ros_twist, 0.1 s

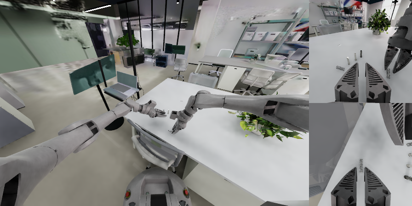R 476 -147 24, 6 25 -97, 97 -25 0, 29. L 611 -82 88, 19 -84 -50, -97 -23 0, 28. Base. Camera 53 25 667, 78 -2 -62, -2 -100 0

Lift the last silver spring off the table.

right_twist: {linear: {x: -0.004, y: 0.006, z: -0.016}, angular: {x: 0.00, y: 0.00, z: 0.00}}
right_gripper: {position: 0.031}
left_twist: {linear: {x: 0.000, y: 0.000, z: 0.000}, angular: {x: 0.00, y: 0.00, z: 0.00}}
left_gripper: {position: 0.030}
cmd_vel: {linear: {x: 0.000, y: 0.000}, angular: {z: 0.00}}
